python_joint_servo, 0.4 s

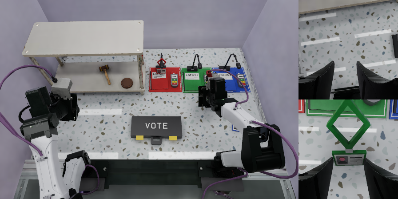R joints 9 76 38 -9 4 4, 325 -272 71, 68 2 -73, 3 -100 0, 54. L joints 17 43 61 -62 18 17, 193 321 244, 74 -9 -67, -13 -99 0, 43. Camera -176 -5 964, 49 2 -87, 0 -100 -2
right.servo_j([0.150, 1.328, 0.665, -0.157, 0.077, 0.074])
right.gripper.move(0.054)
left.servo_j([0.304, 0.752, 1.062, -1.090, 0.315, 0.302])
left.gripper.move(0.043)

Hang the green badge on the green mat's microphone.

right.servo_j([0.261, 1.312, 0.450, 0.497, 0.237, 0.097])
right.gripper.move(0.013)
